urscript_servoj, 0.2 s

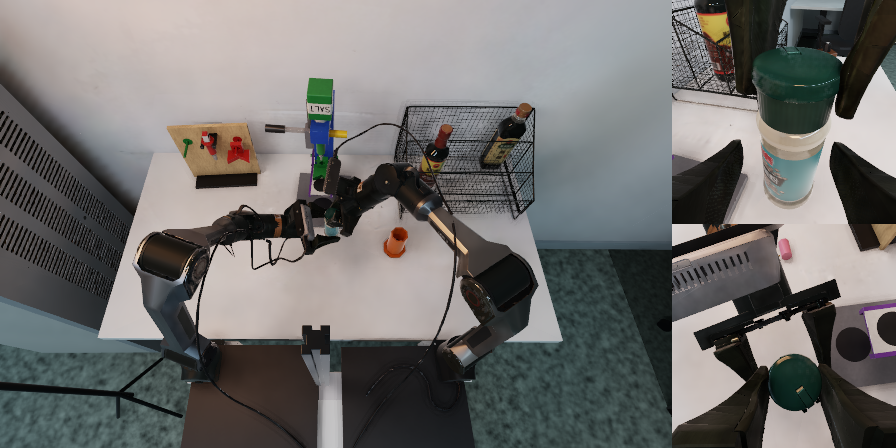R joints 31 97 -80 28 57 -60, 297 -9 216, 10 51 -86, 98 -17 1, 36. L joints -20 106 -47 78 -59 -40, 299 -6 152, 17 -92 -35, -98 -17 -1, 63. Camera -110 0 965, 46 -2 -89, 0 -100 2
servoj([0.5362, 1.6967, -1.3913, 0.4835, 0.9928, -1.0431]) # right
rq_move(163) # right
servoj([-0.3471, 1.8498, -0.8236, 1.3565, -1.0222, -0.6947]) # left
rq_move(94) # left

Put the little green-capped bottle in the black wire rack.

servoj([0.5357, 1.6944, -1.3986, 0.4807, 0.9963, -1.0352]) # right
rq_move(200) # right
servoj([-0.3481, 1.8527, -0.8232, 1.3490, -1.0266, -0.6875]) # left
rq_move(87) # left
